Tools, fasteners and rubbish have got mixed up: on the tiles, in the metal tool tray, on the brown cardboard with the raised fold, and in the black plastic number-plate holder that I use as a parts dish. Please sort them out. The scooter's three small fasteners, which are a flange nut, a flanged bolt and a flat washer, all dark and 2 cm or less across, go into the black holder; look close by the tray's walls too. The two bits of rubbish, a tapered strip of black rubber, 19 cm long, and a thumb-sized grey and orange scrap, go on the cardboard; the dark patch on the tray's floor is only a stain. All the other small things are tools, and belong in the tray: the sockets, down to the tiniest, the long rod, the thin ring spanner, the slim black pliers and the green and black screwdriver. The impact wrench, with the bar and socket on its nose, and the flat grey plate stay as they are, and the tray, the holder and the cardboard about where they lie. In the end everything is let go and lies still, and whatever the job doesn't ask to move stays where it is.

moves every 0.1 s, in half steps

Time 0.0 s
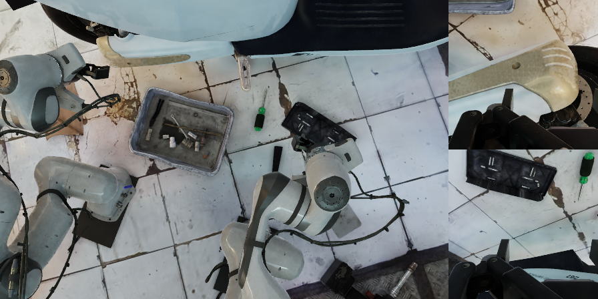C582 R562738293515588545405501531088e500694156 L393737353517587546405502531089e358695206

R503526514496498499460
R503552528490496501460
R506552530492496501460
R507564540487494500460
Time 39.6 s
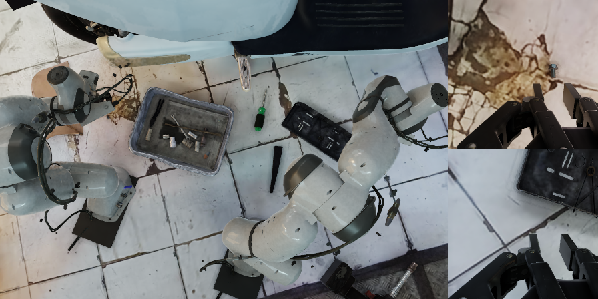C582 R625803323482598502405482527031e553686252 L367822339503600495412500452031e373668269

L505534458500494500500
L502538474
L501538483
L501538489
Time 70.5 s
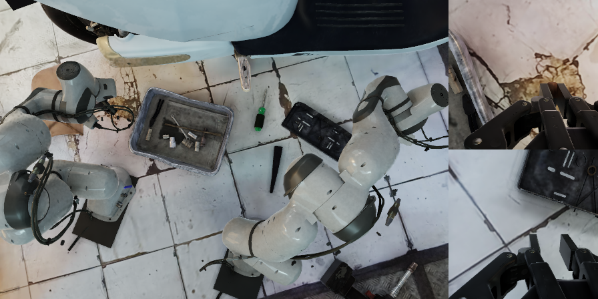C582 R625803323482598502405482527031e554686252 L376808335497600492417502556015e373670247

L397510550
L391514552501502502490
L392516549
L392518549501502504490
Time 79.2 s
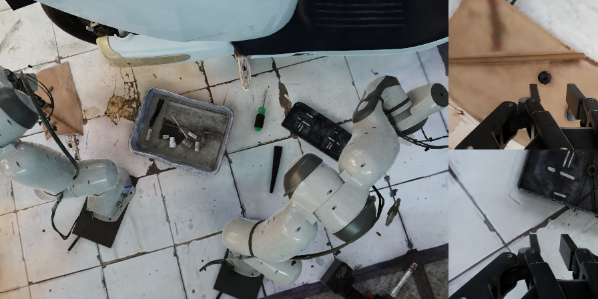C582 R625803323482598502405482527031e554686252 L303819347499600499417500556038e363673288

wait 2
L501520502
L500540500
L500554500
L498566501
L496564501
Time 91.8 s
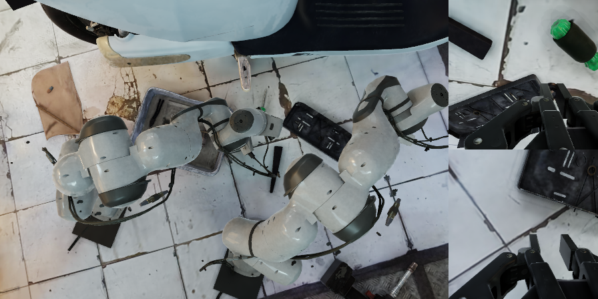C582 R625803323482598502405482527031e554686252 L537810323535592519453499588014e430687272

L594518496496502506490
L577516497497502505490
L580522498497502505490
L584526499496502506490
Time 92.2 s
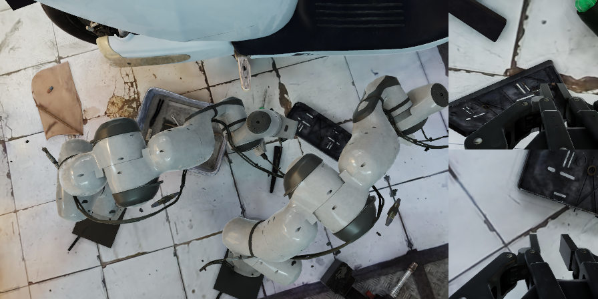C582 R625803323482598502405482527031e554686252 L549811321533593518455499589014e436693272

L590526497496502506490
L598530496496504506490
L601536498496504506490
L585534501496502506490
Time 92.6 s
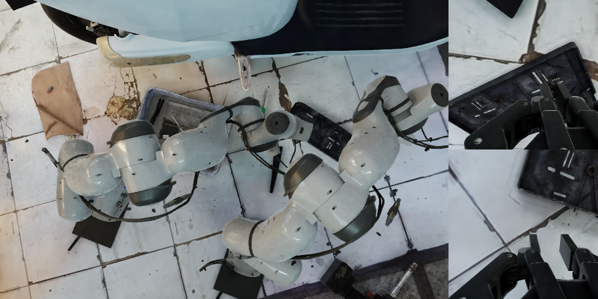C582 R625803323482598502405482527031e554686252 L561814319532593517457498590014e443701272

L584540503495502504490
L584544505493502504490
L565538505493502504490
L561542507495502504490
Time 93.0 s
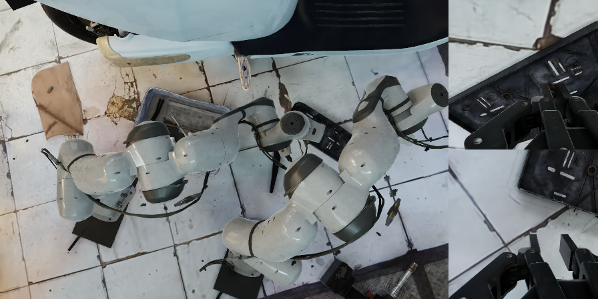C582 R625803323482598502405482527031e554686252 L570818319530594515459498591014e449711274

L553544507
L546540505
L537542504494500502490
L529540505494498502490
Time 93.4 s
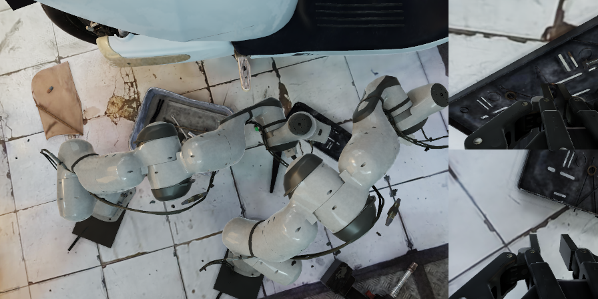C582 R625803323482598502405482527031e554686252 L576823320529594515460498592014e453719275

L523536507494498502490
L519530506494498502490
L514524504494498500490
L511522502494500500490
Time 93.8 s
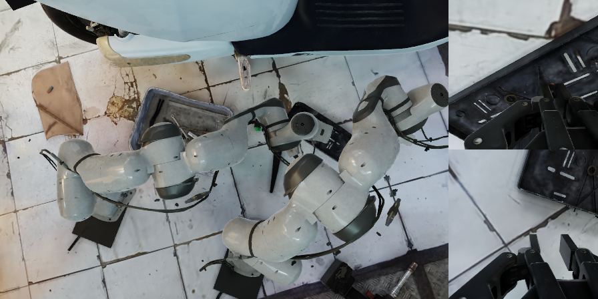C582 R625803323482598502405482527031e554686252 L578827320529594515460498592014e455724276

L509522501494500500490
L507524502494500502490
L507524502494500502490
L505520503494498502490
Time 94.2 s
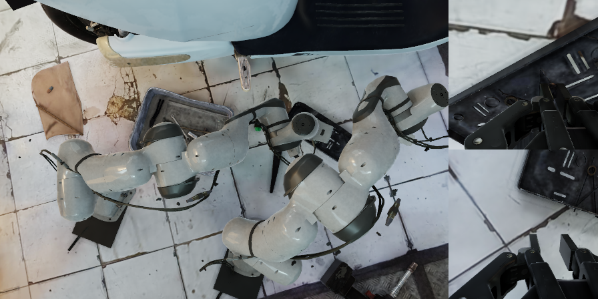C582 R625803323482598502405482527031e554686252 L579829321529594515460498592014e455727277

L503514501494498502490
L502510499494498500490
L500508500494498502490
L498508501494498502517
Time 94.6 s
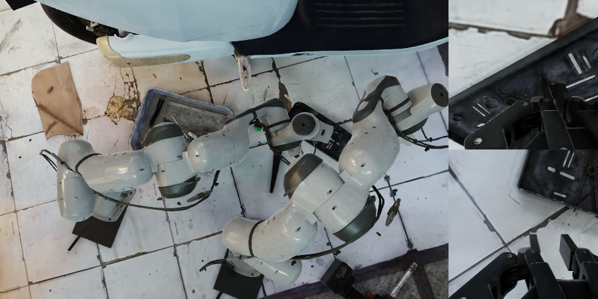C582 R625803323482598502405482527031e554686252 L580829321529594515460498592014e455728277

L498508501494498502517
L498508501494500500517
L500506500496500499508
L499504498
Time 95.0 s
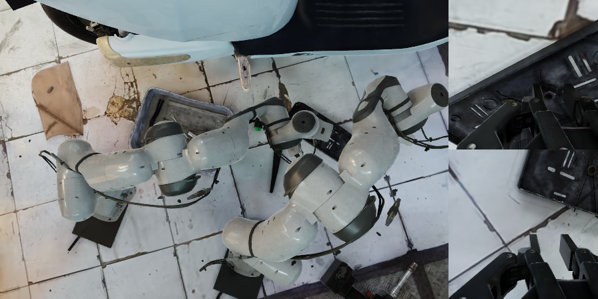C582 R625803323482598502405482527031e554686252 L580830321529595513459500591031e455728278

hold
L501500496
hold
hold
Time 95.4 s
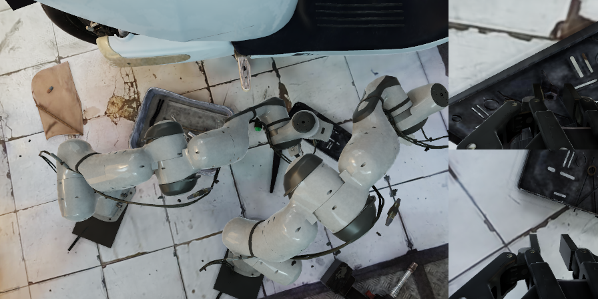C582 R625803323482598502405482527031e554686252 L580831321529595513459500591031e455729279

hold
hold
hold
hold
hold
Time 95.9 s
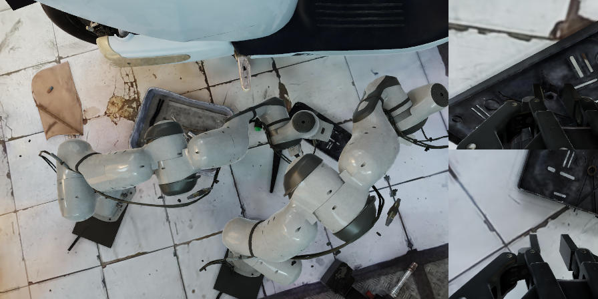C582 R625803323482598502405482527031e554686252 L580830321529595513460500591031e455728278

hold
L492478496
L485456494
L471434482498494501500
L454416469495488504500
L432428449490472508500
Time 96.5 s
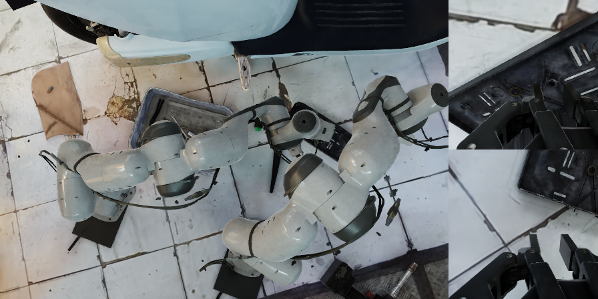C582 R625803323482598502405482527031e554686252 L580824319530595513458501591031e454724277

L414446434484458510500
L405466425481450513500
L401478426481446513500
L400482430482444515533
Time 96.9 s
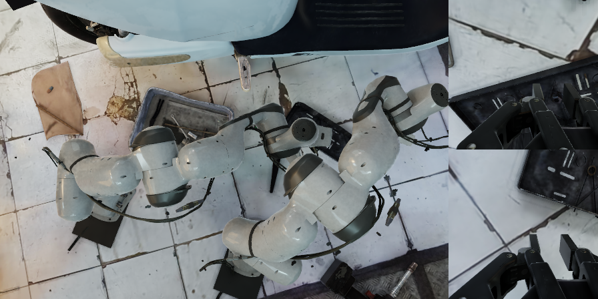C582 R625803323482598502405482527031e554686252 L571819309523597510441506580032e451713270

L402482436482442515533
L405482437484442514530
L407482439483442512521
L410484440486442513511
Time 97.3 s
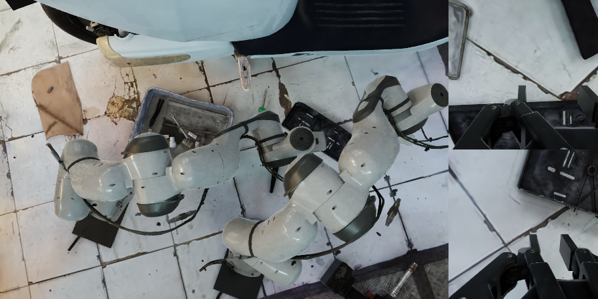C582 R625803323482598502405482527031e554686252 L563819300515599508424507564063e448708265

L410484440486442513500
L431484458491456510500
L436484460492460509500
L440484466492460509500
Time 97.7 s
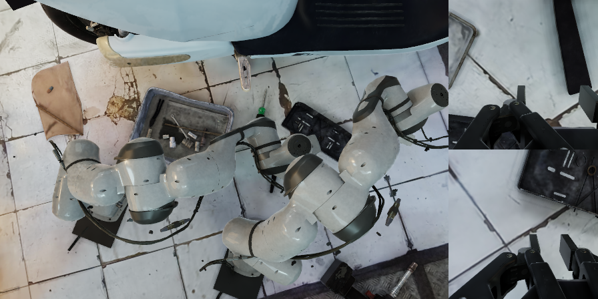C582 R625803323482598502405482527031e554686252 L554819292508600505410505544064e445703261

L442486465492462509500
L453484474496470506500
L457484479496474506500
L460484482497476505500
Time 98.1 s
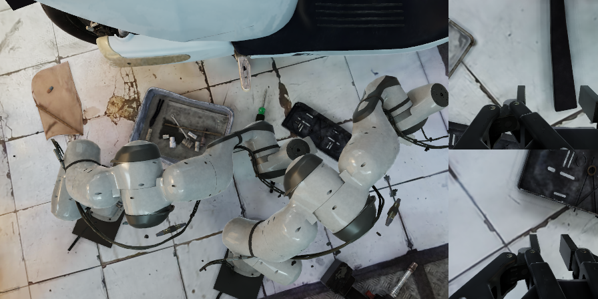C582 R625803323482598502405482527031e554686252 L550819288504600503406503534064e443701259

L463484483497476503500
L464484482497478503500
L464484482497480503500
L465484484497480503500
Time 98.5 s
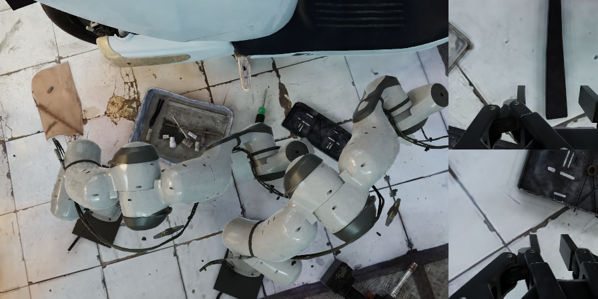C582 R625803323482598502405482527031e554686252 L547818285502600502403501525064e442700258

L468484486497480503500
L471484489499482503500
L474484492499486503500
L477484495500490500500
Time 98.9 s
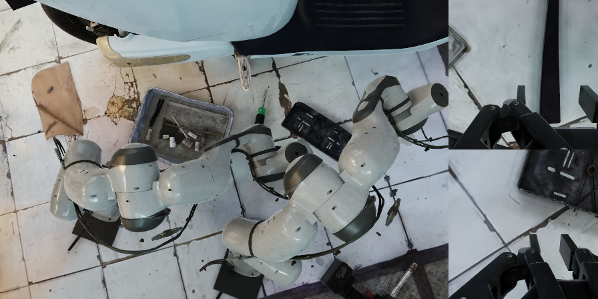C582 R625803323482598502405482527031e554686252 L545818284500600501402500521064e442699257

L480484498500492500500
L483484499500492500500
L484486501500492500500
L483486499500492500500
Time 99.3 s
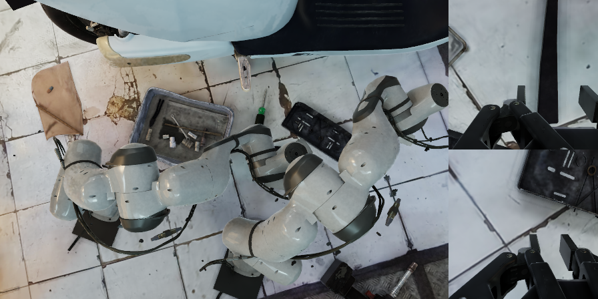C582 R625803323482598502405482527031e554686252 L544818284500600501402500519064e441698257

L485486499500494500500
L489490498
L494494500
hold
